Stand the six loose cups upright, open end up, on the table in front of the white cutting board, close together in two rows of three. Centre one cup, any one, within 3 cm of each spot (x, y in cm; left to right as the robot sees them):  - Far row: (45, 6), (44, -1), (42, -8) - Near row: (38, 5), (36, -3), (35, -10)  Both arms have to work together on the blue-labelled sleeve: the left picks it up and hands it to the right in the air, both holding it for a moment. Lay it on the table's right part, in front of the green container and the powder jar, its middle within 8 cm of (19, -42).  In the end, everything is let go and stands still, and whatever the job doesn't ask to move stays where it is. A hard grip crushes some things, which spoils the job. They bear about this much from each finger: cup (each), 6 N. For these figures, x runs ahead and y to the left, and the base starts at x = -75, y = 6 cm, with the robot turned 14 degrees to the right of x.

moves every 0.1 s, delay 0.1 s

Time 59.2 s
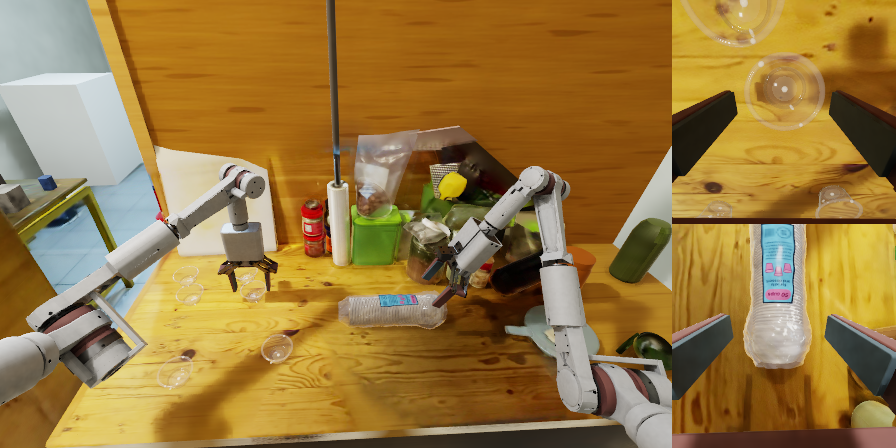C533 R555631384454589499496499600077e599615319 L449645400500600499600500505077e404589330 E500534

L501492501e504500500
L500498501e504503499
hold
hold
hold
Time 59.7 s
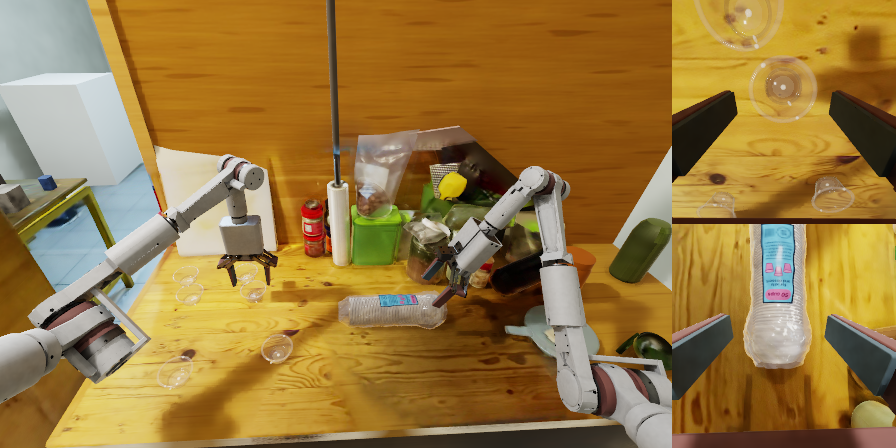C533 R555631384454589499496499600077e599615319 L450641400500600500600500505077e405588331 E500534

hold
L503498498501503500500e499501500
L512496490502512500500e496503499
L522494479502522500500e492505498
L528494467502531500500e490506498
L531496453502537500500e487508497
L529501442501540501500e486508496
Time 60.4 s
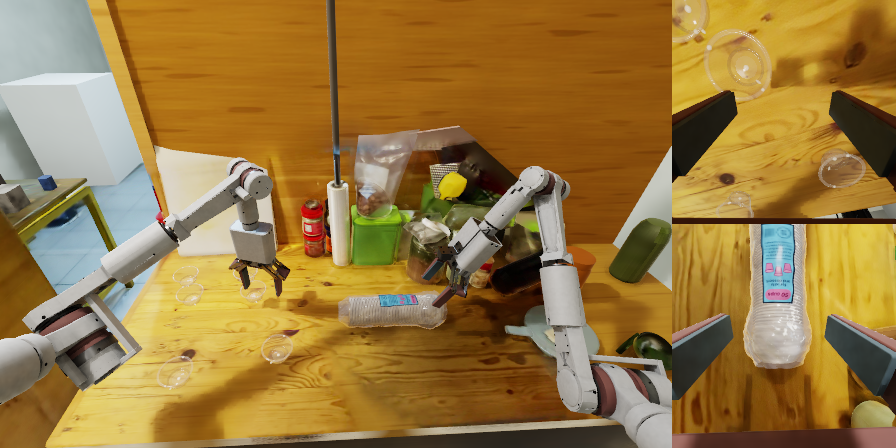C533 R555631384454589499496499600077e599615319 L459639392501600503596500473077e403589330 E500534

L523505438499539502500e488507497
L516506437498535502500e489507497
L509506447498528501500e490506497
L503505468499517501500e494504498
L500502488500506501500e498502499
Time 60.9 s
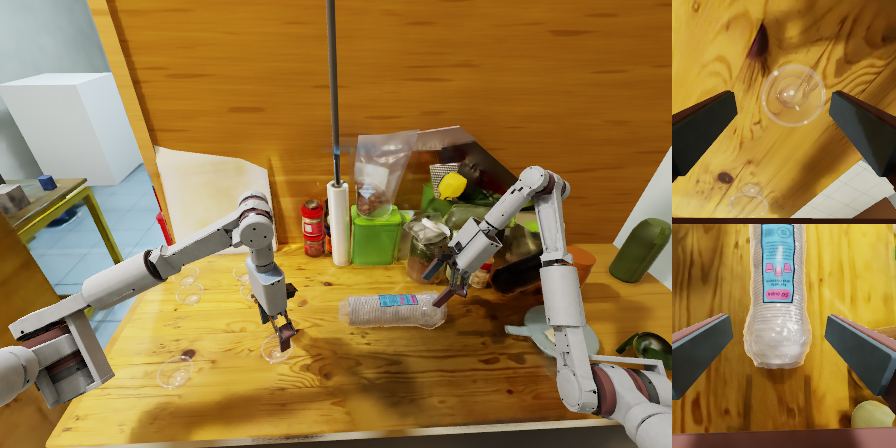C533 R555631384454589499496499600077e599615319 L471641360501600500557500418077e397593328 E500534

L500500498
hold
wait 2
L500510500e500508497
L501527500e500520491
L501531498e500523490
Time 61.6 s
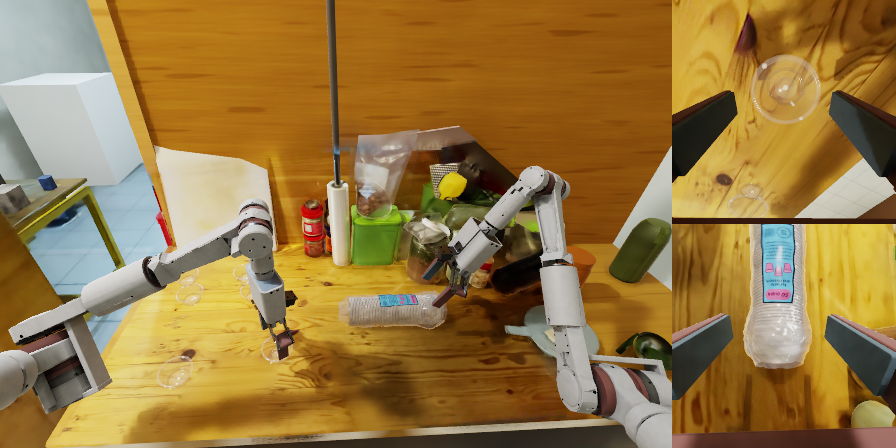C533 R555631384454589499496499600077e599615319 L471644358500600501554501416077e396595327 E500534

L500517497e500512494
L500504499
hold
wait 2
L500500500500500500495
L500500500500500500495
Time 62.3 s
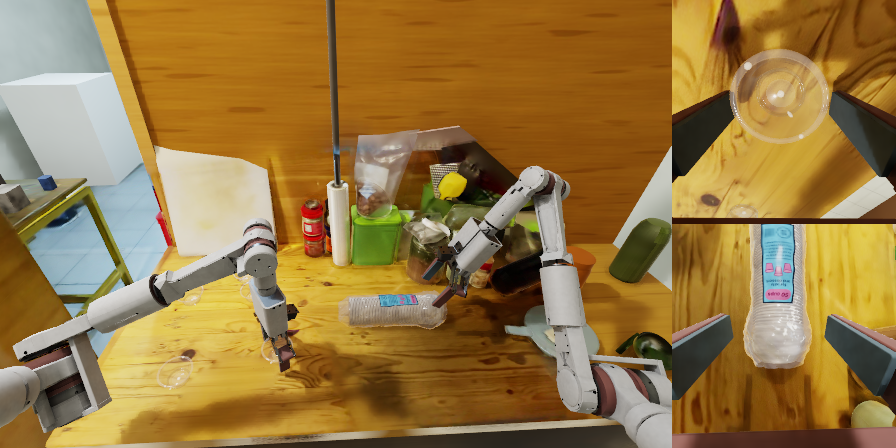C533 R555631384454589499496499600077e599615319 L471651357499600500554500416076e397601325 E500534

L500500500500500500495
L500500500500500500495
L500500500500500500495
L500500500500500500495
L500500500500500500495
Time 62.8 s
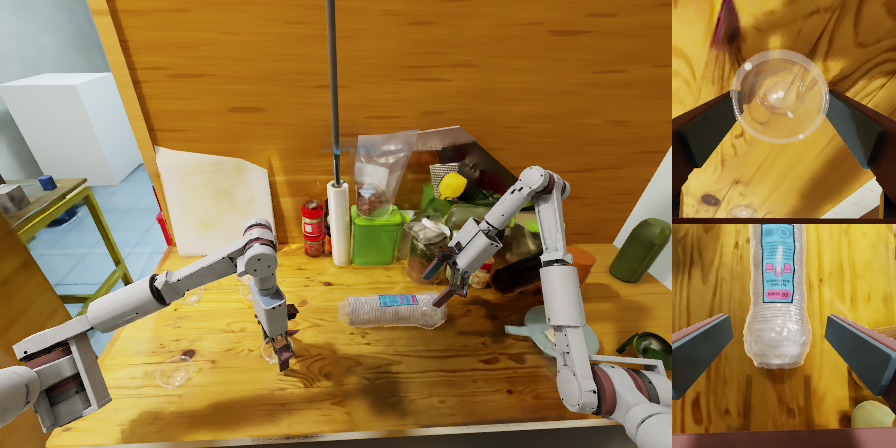C533 R555631384454589499496499600077e599615319 L471651357499600500554500416069e397601325 E500534

L500500500500500500495
L500500500500500500495
L500500500500500500495
L500500500500500500495
L500500500500500500495
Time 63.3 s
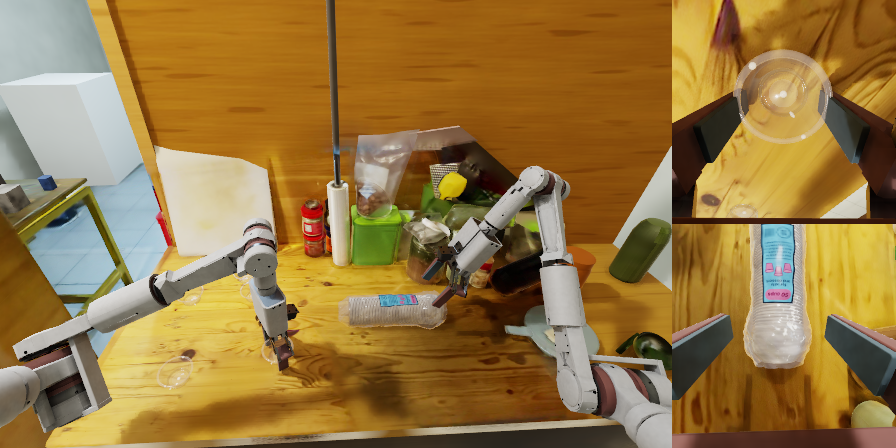C533 R555631384454589499496499600077e599615319 L471651357499600500554500416061e397601325 E500534

L500500500500500500495
hold
L500501500500500500509
L500495500
L500488500
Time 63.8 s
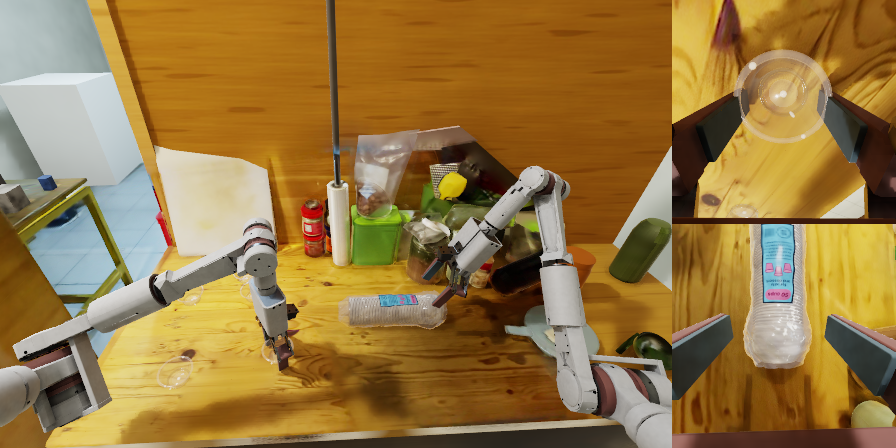C533 R555631384454589499496499600077e599615319 L471651357499600500554500416060e397601325 E500534

L500486500e513510496
L501486501e516514494
L503487499
L502486500
L500486501e510503499
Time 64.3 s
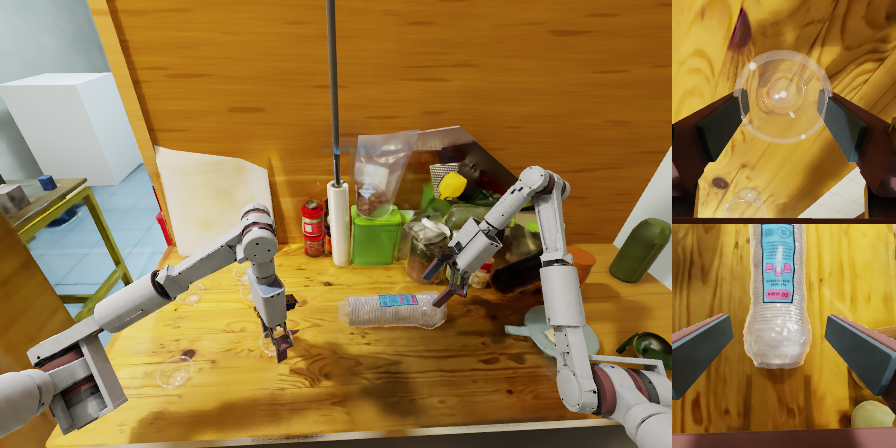C533 R555631384454589499496499600077e599615319 L471643357499600500554500416060e401602324 E500534

L500486500e512505498
L503492499
L502498500
hold
hold
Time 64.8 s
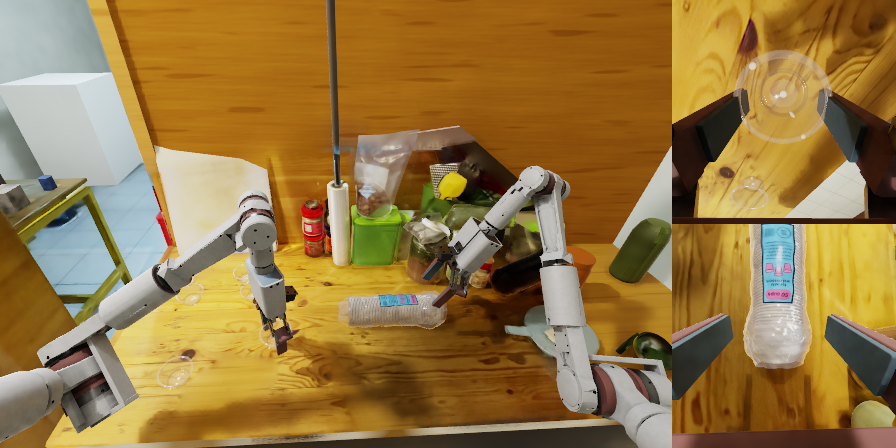C533 R555631384454589499496499600077e599615319 L471639358500600501554501416060e405602325 E500534

hold
L493501511499499500500e495497502
L475504537499495501500e485488505
L451506565500489501500e473479508
L429504581500485501500e465471509
L417500580500484500500e465468508
L422496565501487499500e470472505
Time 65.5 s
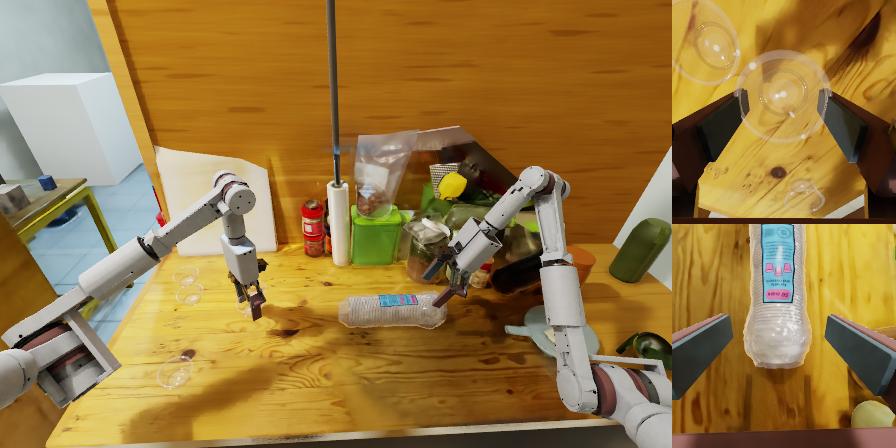C533 R555631384454589499496499600077e599615319 L448641385499600499566499425060e394594327 E500534

L446496539501491499500e480482503
L477498514500496500500e492492501
L495499502
hold
hold
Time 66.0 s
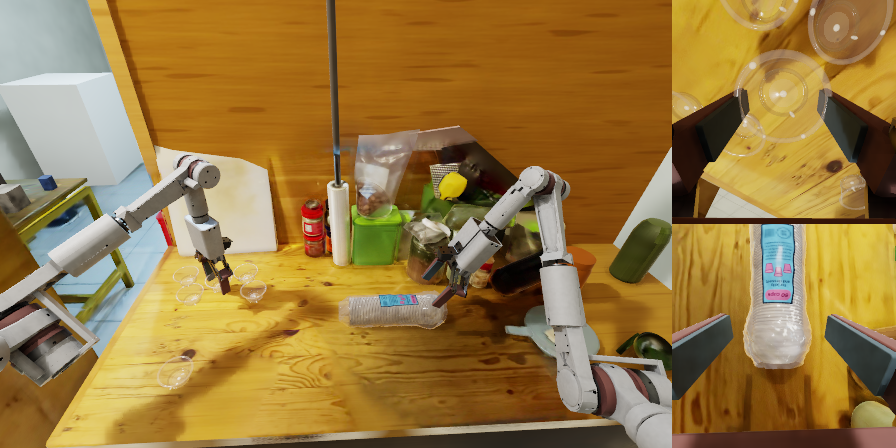C533 R555631384454589499496499600077e599615319 L429640399500600500574500433060e386587328 E500534

hold
L500512501e501507498
L501533500e502518494
L501537498e502521493
L500520498e501511496
L500505499
hold
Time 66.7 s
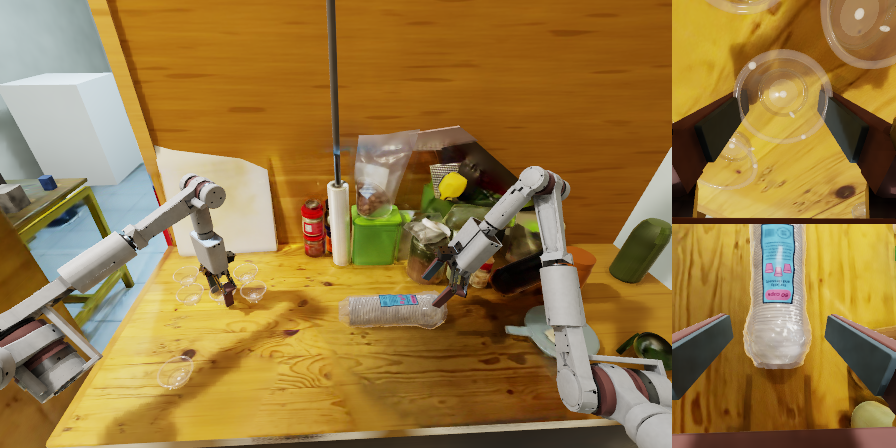C533 R555631384454589499496499600077e599615319 L430651398500600500574500433061e387593326 E500534

hold
hold
L500499500500500500517
L500498500500500500517
L500493500500500500513
L500488500
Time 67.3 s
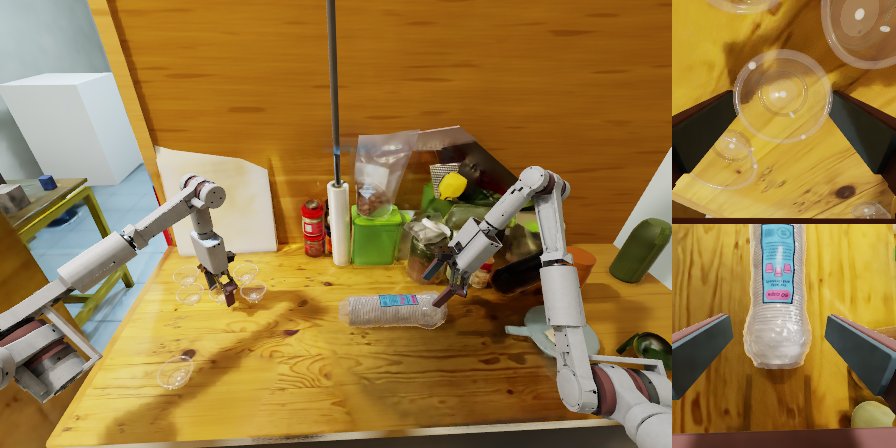C533 R555631384454589499496499600077e599615319 L430651398500600499574500433075e387592327 E500534

L500486501
L500486501
L500486500
L500486500
L500492501
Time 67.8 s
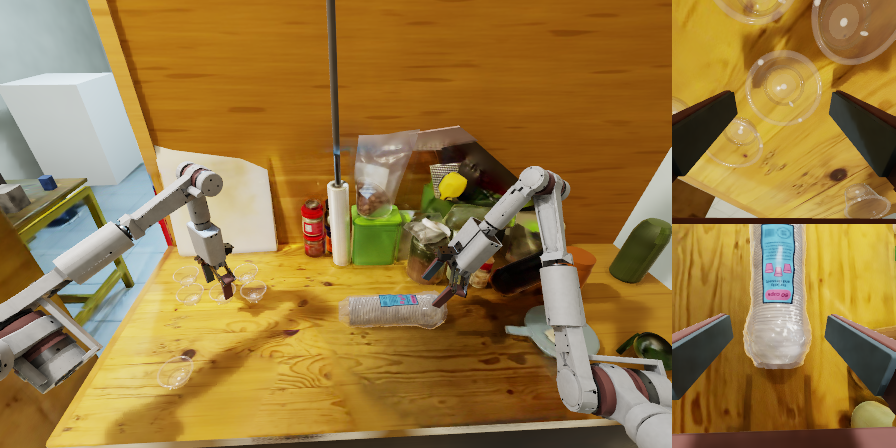C533 R555631384454589499496499600077e599615319 L429644398500600499574500433077e387590328 E500534

L500497501e504503500
Le504504499
hold
hold
hold
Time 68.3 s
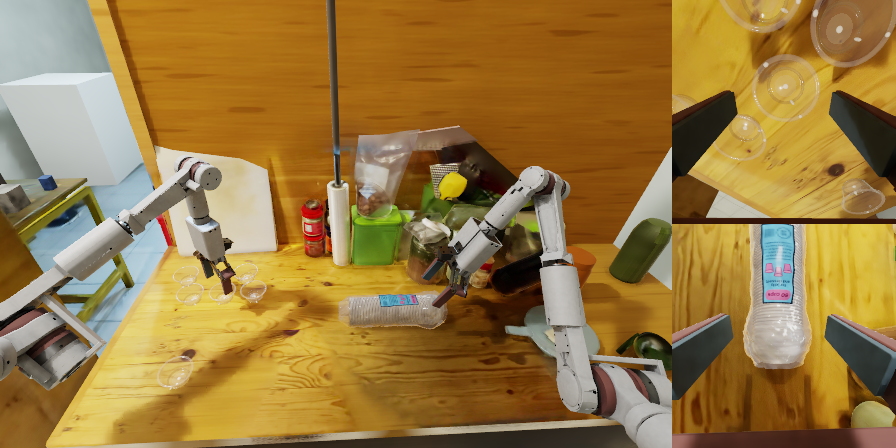C533 R555631384454589499496499600077e599615319 L429641399500600500574500433077e387589328 E500534

L500500498500501500500e498501499
L500497492501506501500e493502498
L500495483502512503500e486504496
L499495474502517504500e481504494
L499497464501521505500e476505492
L497499454500524505500e473505490
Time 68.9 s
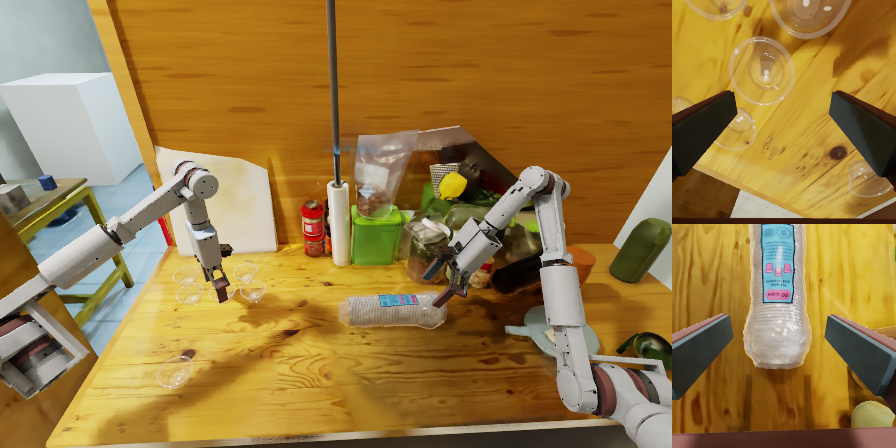C533 R555631384454589499496499600077e599615319 L430639392497600503562504421077e383590326 E500534

L495501446499527506500e471505488
L492503442498527507500e472504488
L490505438497527506500e473503487
L488505439496525505500e475503487
L487505446496521505500e480502489
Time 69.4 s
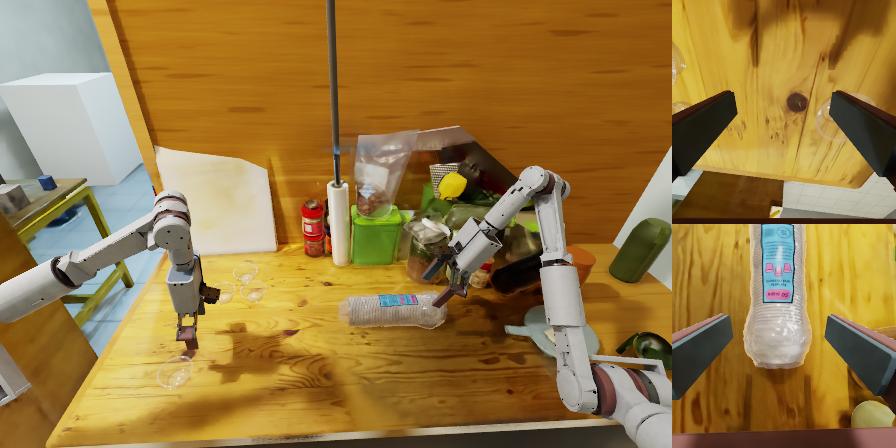C533 R555631384454589499496499600077e599615319 L428640360487599503512505401077e368592320 E500534

L489504459496516504500e485501492
L493502475498509502500e491500495
L497500491500503501500e496500498
hold
hold
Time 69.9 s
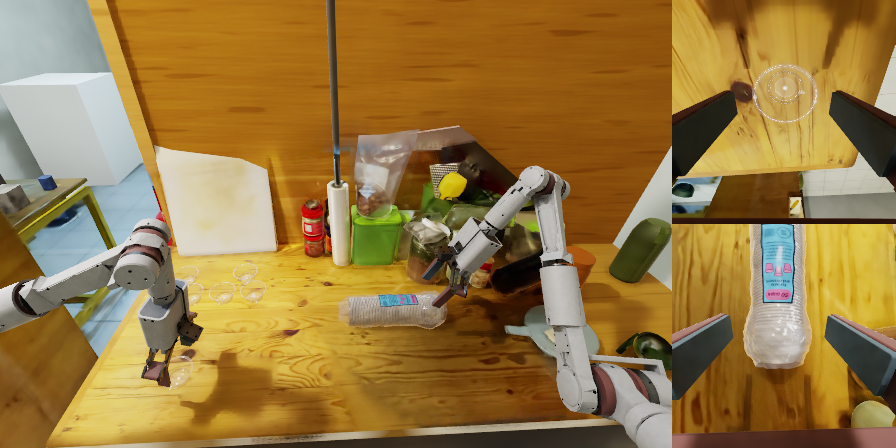C533 R555631384454589499496499600077e599615319 L424641345483599502491501400077e362593316 E500534

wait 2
L497510500e497506496
L491527500e492516487
L490530498e491518485
L495515497e496509493
L498504499
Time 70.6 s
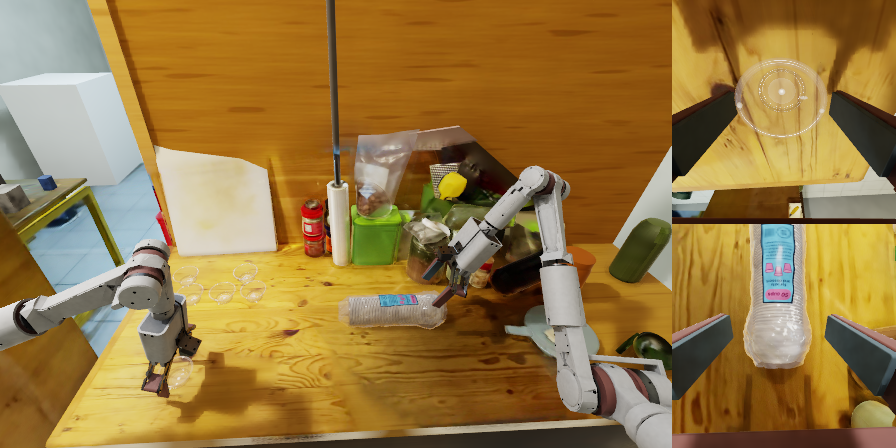C533 R555631384454589499496499600077e599615319 L422650344483598502492500400077e359598312 E500534

hold
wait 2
L500500500500500500495
L500500500500500500495
L500500500500500500495
L500500500500500500495
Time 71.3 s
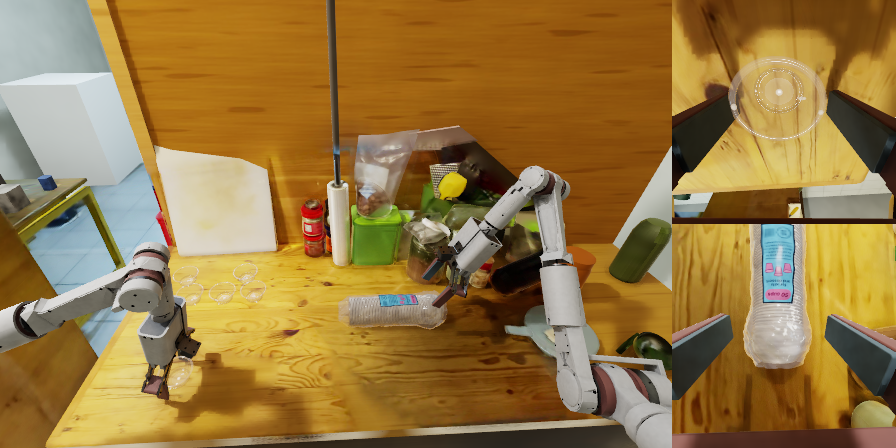C533 R555631384454589499496499600077e599615319 L421650344483598501491500400073e359598312 E500534

L500500500500500500495
L500500500500500500495
L500500500500500500495
L500500500500500500495
L501501500500500500495
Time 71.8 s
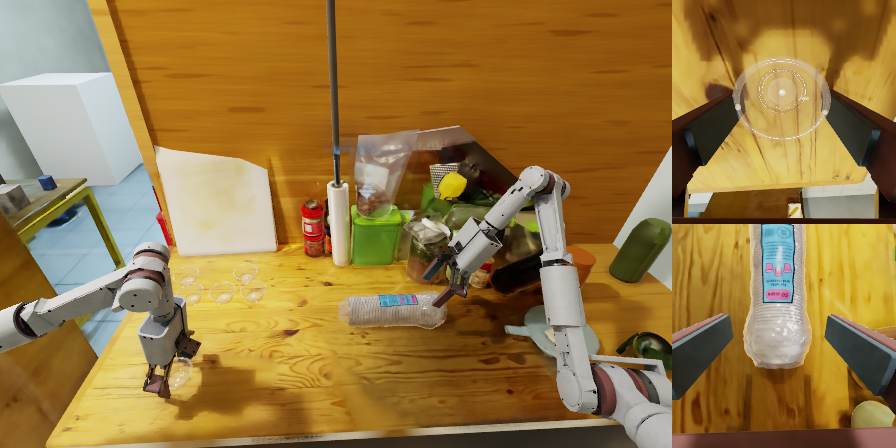C533 R555631384454589499496499600077e599615319 L421650344483598501491500400065e359598312 E500534

L500501500500500500495
L500500500500500500495
L500500500500500500495
L500494500500500500509
L500488500
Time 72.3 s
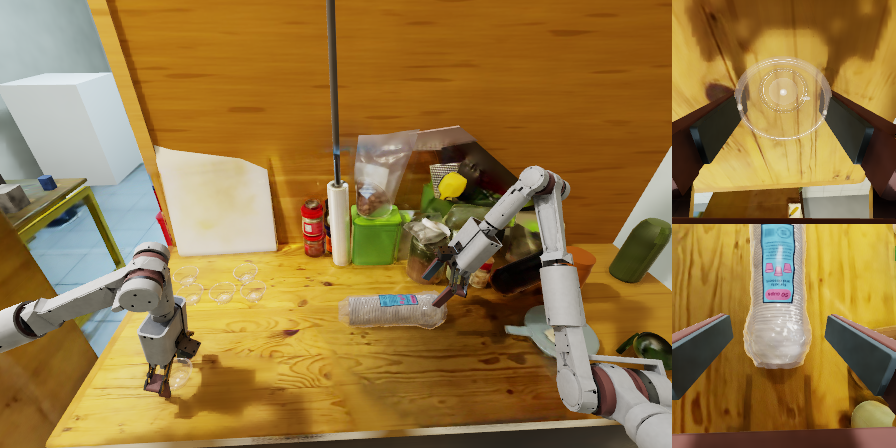C533 R555631384454589499496499600077e599615319 L421650344482598502491500400063e359599312 E500534

L500486501e512512500
L500486501e514517499
L503488499
L502487500
L501486501
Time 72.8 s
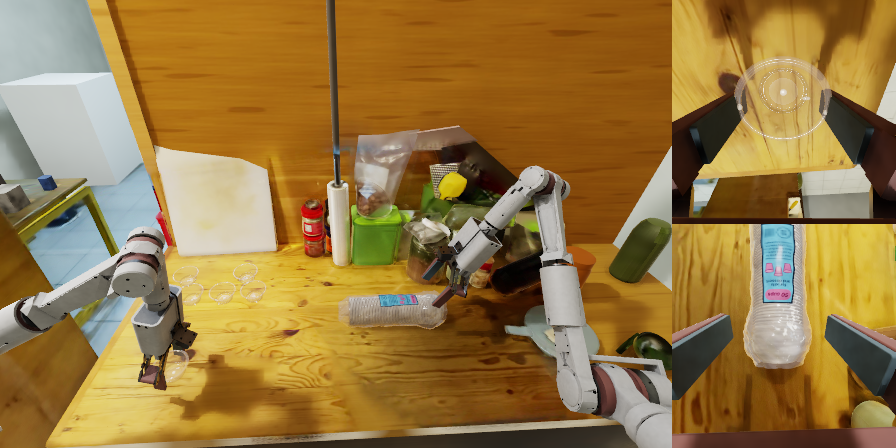C533 R555631384454589499496499600077e599615319 L421643344482598501492500400063e363601313 E500534

L500486501e510504503
L500492500e509507501
L502498500
hold
hold
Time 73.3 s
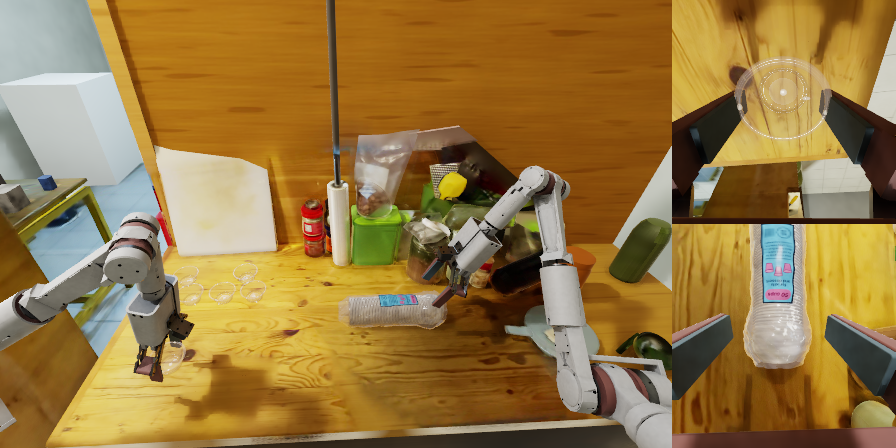C533 R555631384454589499496499600077e599615319 L421638344482598502492501400063e366601314 E500534

L501501503e501499501
L504501510499501499500e504498503
L507502521499502499500e508495506
L510502531499503499500e511492510
L512502540499504499500e514490512
L512502547500504498500e517488514
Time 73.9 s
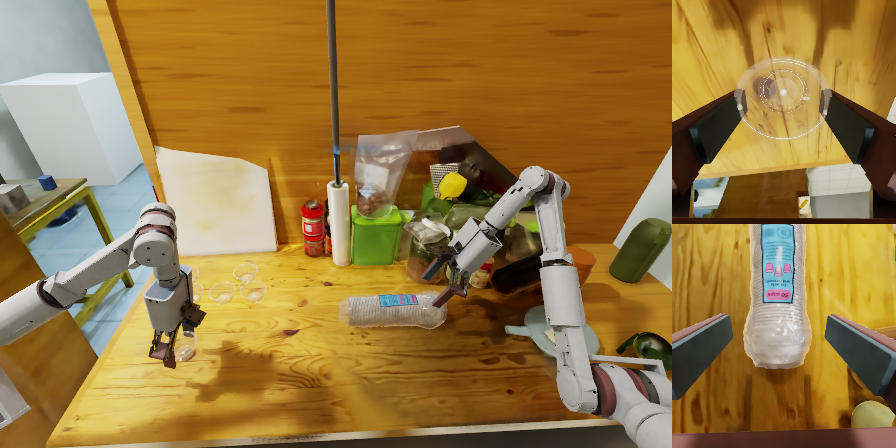C533 R555631384454589499496499600077e599615319 L424640352484599500488498401063e368600316 E500534

L511502552500505498500e518486514
L508501555500506499500e520484515
L506500558501507499500e522481516
L502500557501507499500e522480515
L499499555501507500500e523479514
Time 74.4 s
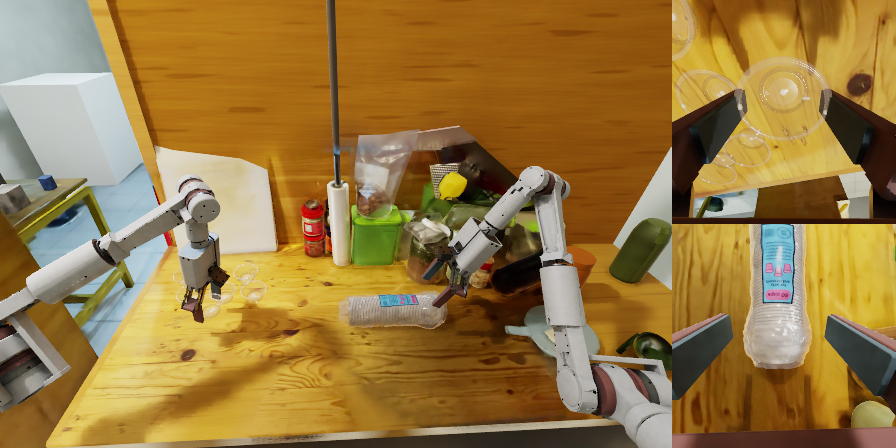C533 R555631384454589499496499600077e599615319 L428641380487599502476499403063e378592324 E500534

L496498552501507500500e524478513
L493497548501507501500e523479512
L489499541500507502500e521480510
L489498534500507502500e518481508
L490497528501506502500e515483506
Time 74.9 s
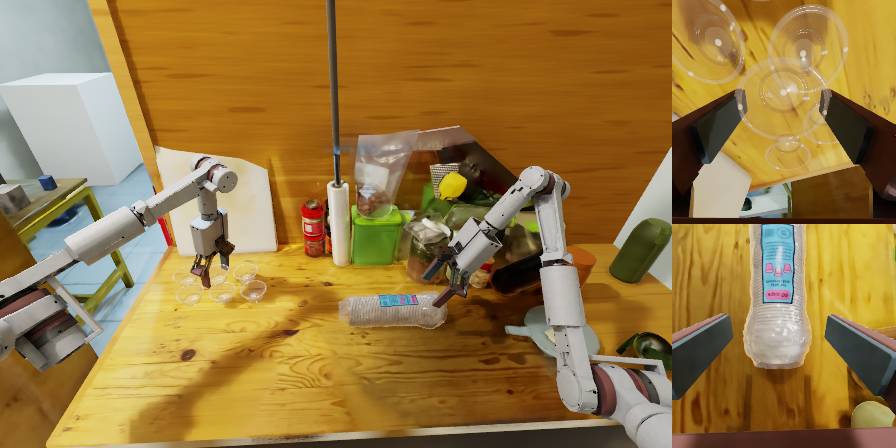C533 R555631384454589499496499600077e599615319 L424641409486599506461500408063e390580331 E500534

L491498522501505502500e512487505
L492498515500504501500e510490503
L496498508e506494502
L499499503e503497501
hold
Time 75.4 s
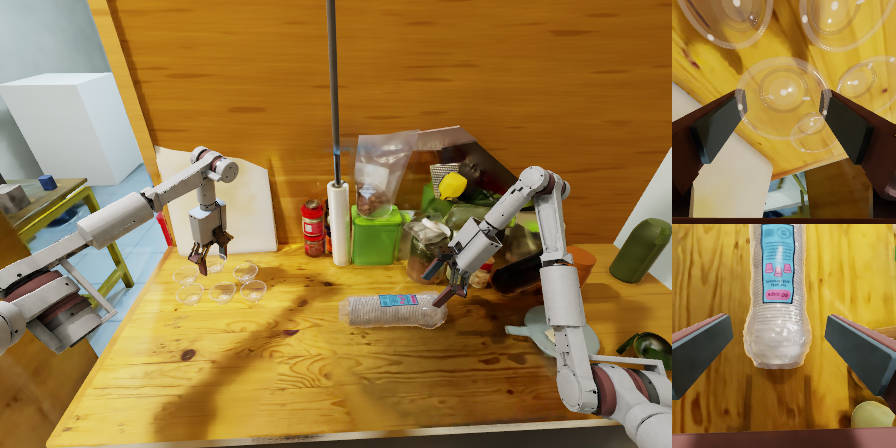C533 R555631384454589499496499600077e599615319 L420640417485599507454499411063e396575334 E500534

hold
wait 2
L500511501e501506499
L500532500e502517497
L500536499e502519496
L500519498e502510498
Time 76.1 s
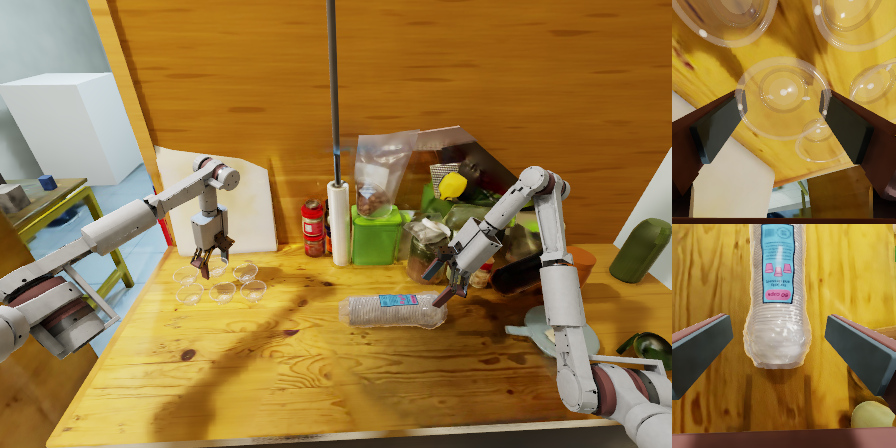C533 R555631384454589499496499600077e599615319 L420645419485598509454501411063e396577333 E500534

L500505499
hold
hold
hold
L500500500500500500514
L500499500500500500514
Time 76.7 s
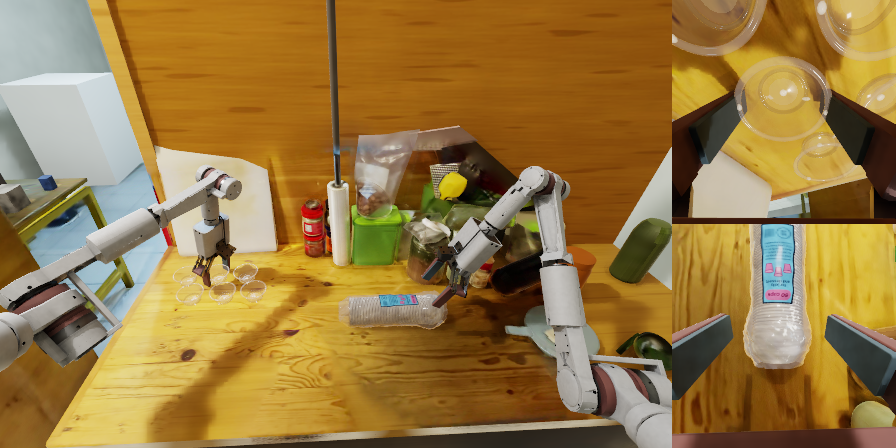C533 R555631384454589499496499600077e599615319 L420650418485599507454500411065e397580333 E500534

L500493500500500500511
L500488500
L500486500e504500500
L500486500e505501500
L502487500
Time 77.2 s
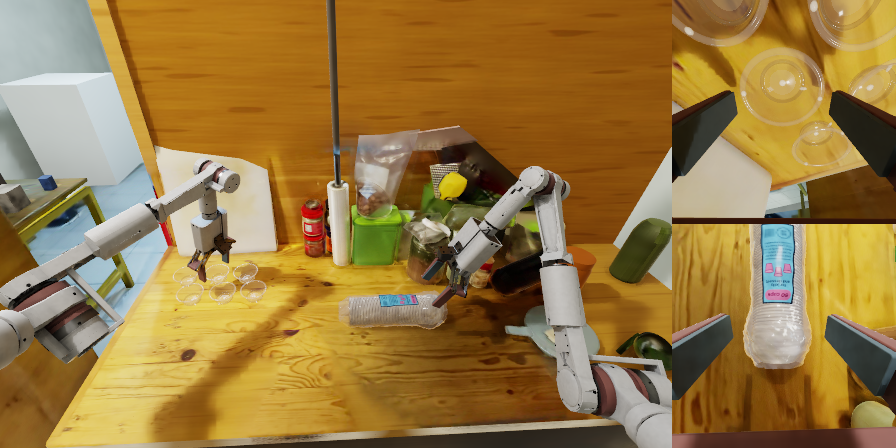C533 R555631384454589499496499600077e599615319 L419646418484598508455500411076e397579333 E500534

L501486501
L500491500
L500498500
hold
hold
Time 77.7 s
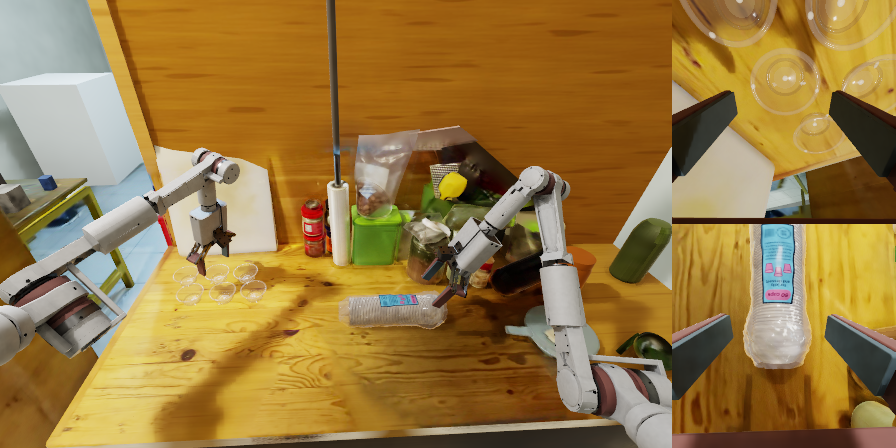C533 R555631384454589499496499600077e599615319 L420641418485598508454500411076e397577333 E500534

hold
L499493497e497501500
L496477488e490502498
L491460479e482503497
L485451474e479503496
L482456475e481503496
L487471484e488502497
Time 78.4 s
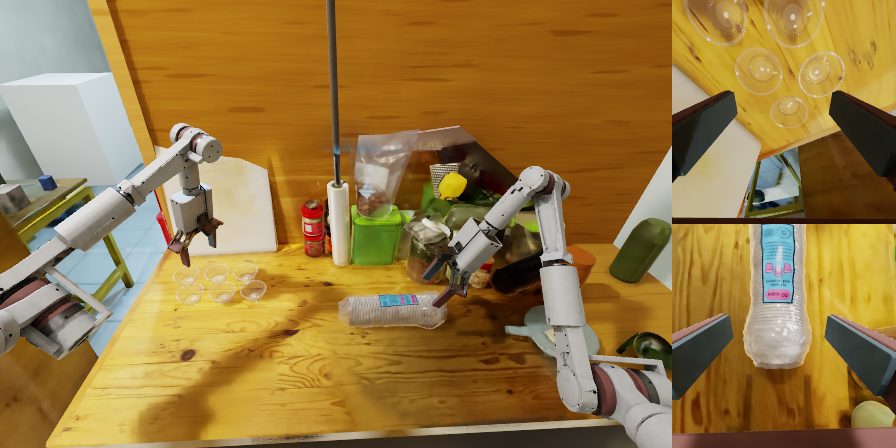C533 R555631384454589499496499600077e599615319 L417626409485599507454500411077e392578332 E500534

L495489495e495502499
L499499499
hold
hold
hold
